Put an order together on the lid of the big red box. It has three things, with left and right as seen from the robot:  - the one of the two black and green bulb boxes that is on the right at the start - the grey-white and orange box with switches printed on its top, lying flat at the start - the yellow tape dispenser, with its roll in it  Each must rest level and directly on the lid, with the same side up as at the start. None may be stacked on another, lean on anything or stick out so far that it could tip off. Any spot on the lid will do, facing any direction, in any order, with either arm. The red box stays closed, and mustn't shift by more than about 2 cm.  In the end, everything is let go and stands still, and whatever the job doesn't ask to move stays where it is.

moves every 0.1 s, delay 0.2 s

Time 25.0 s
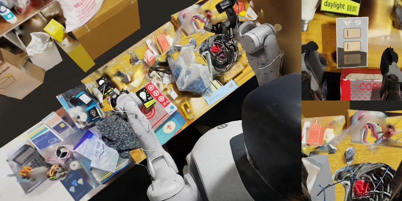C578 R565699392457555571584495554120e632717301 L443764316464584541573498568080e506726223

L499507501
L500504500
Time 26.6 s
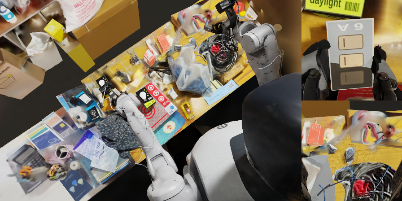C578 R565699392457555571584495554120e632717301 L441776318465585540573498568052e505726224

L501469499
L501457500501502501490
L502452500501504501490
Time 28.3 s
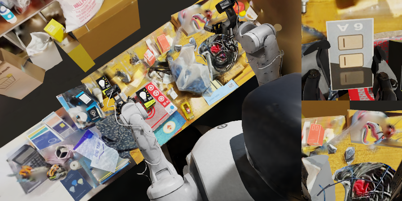C578 R565699392457555571584495554120e632717301 L458753303472584546584499554052e510727209

L527500476500502500490e524495473
L526500477e524494473
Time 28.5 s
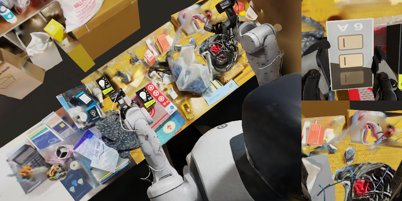C578 R565699392457555571584495554120e632717301 L463753299472584546585499553052e515727203

L527501478500501499490
L528502479
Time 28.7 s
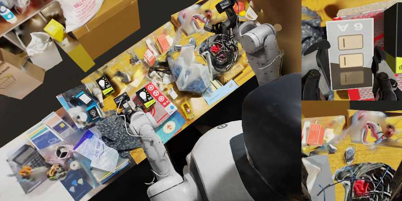C578 R565699392457555571584495554120e632717301 L468753294473584546585499552052e519725198

L527503481500501499490
L517502488
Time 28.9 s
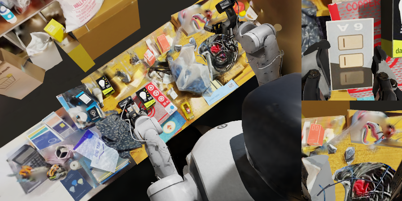C578 R565699392457555571584495554120e632717301 L474753290473584546586499552052e523723192

L512507493
L510511495
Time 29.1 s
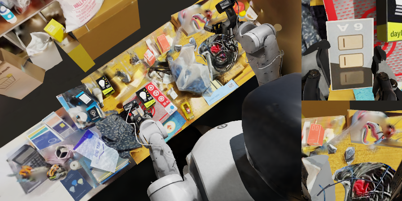C578 R565699392457555571584495554120e632717301 L478754287475585546586498551052e525722188

L511513494
L509511494
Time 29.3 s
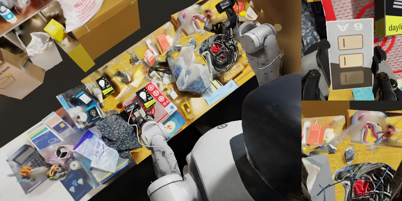C578 R565699392457555571584495554120e632717301 L480755286474584547586498551052e527721185

L508508496
L506507497
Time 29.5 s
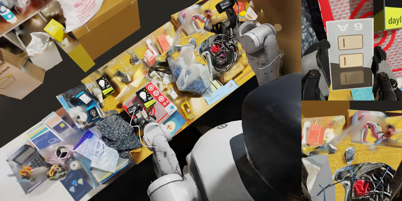C578 R565699392457555571584495554120e632717301 L481757285474584547586498551052e528720183

L505506498
L503506498
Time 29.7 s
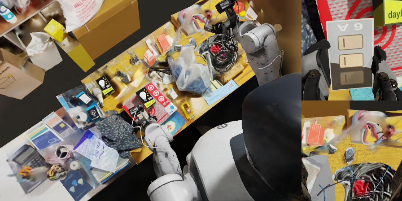C578 R565699392457555571584495554120e632717301 L483759284474585547586498551052e529719182

L501507499
L500508500
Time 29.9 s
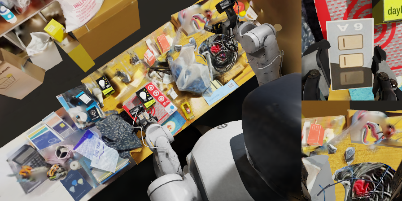C578 R565699392457555571584495554120e632717301 L483760284474585547586498551052e529718181

L500506500
L499502499500500500523e495500497
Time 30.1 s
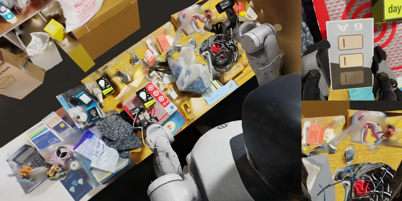C578 R565699392457555571584495554120e632717301 L483761284475585547586498551052e529718181

L499501500500500500523e495500497
L499500500500500501517
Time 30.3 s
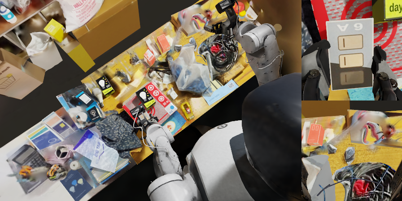C578 R565699392457555571584495554120e632717301 L484762284475585547586498551056e529718181

hold
hold
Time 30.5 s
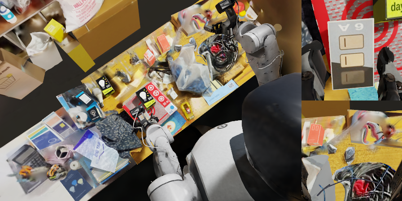C578 R565699392457555571584495554120e632717301 L483762284475585547586498550073e528718180

hold
hold
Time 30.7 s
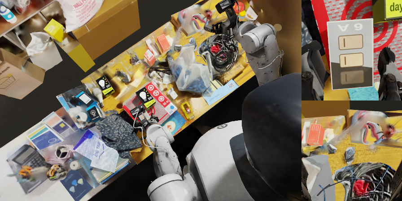C578 R565699392457555571584495554120e632717300 L483761284474584547586498551073e528718180

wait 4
R497506487499496499494 L500485500501501500500
R494512473497492499494 L500470499502503501500
R493516467496490499500 L499462500503504502500
R497510480498494499500e523496496 L499476501502502501500
